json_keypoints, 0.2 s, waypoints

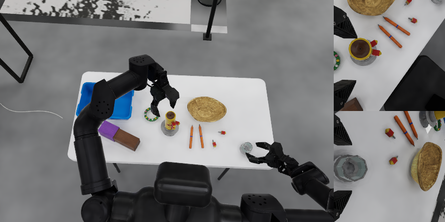R 390 -418 57, 49 51 -71, 72 -69 -1, 83. L 482 76 258, -20 -17 -96, -64 77 -1, 78. Camera -26 35 1298, 44 3 -90, 9 -100 1
{"right": {"points": [331.3, -479.3, 142.2, 352.3, -382.0, 57.7, 426.8, -453.1, 57.1]}, "left": {"points": [506.2, 97.1, 373.2, 450.9, 113.9, 257.2, 513.3, 38.5, 257.8]}}

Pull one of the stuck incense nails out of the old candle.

{"right": {"points": [331.2, -479.1, 142.3, 351.9, -381.6, 57.7, 427.1, -453.4, 57.2]}, "left": {"points": [523.7, 74.8, 365.8, 471.2, 100.2, 250.0, 522.5, 17.0, 249.8]}}
